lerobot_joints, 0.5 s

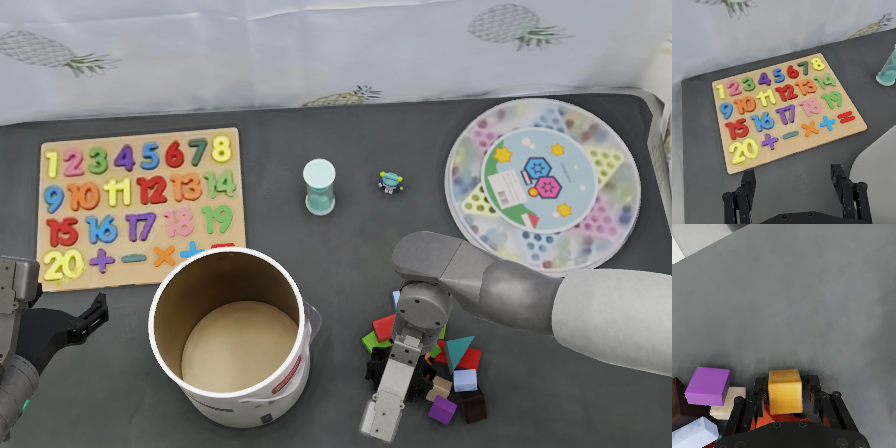R joints 78 18 -121 -72 7 -15 54, 350 -60 22, -24 13 -96, 42 91 1, 40. L joints 9 26 -18 -115 -10 56 -32, 463 329 195, 77 -21 -61, -26 -96 0, 72. Camera 135 41 1149, 38 -4 -92, -10 -100 0
{"right_j1.pos": 77.9, "right_j2.pos": 17.7, "right_j3.pos": -120.8, "right_j4.pos": -71.6, "right_j5.pos": 6.6, "right_j6.pos": -15.4, "right_j7.pos": 53.8, "right_grip.pos": 55, "left_j1.pos": 8.9, "left_j2.pos": 26.0, "left_j3.pos": -18.3, "left_j4.pos": -115.2, "left_j5.pos": -10.1, "left_j6.pos": 56.2, "left_j7.pos": -32.5, "left_grip.pos": 100}

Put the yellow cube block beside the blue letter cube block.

{"right_j1.pos": 77.6, "right_j2.pos": 17.7, "right_j3.pos": -121.0, "right_j4.pos": -71.9, "right_j5.pos": 6.2, "right_j6.pos": -15.0, "right_j7.pos": 53.2, "right_grip.pos": 24, "left_j1.pos": 8.9, "left_j2.pos": 26.0, "left_j3.pos": -18.3, "left_j4.pos": -115.2, "left_j5.pos": -10.1, "left_j6.pos": 56.2, "left_j7.pos": -32.5, "left_grip.pos": 100}
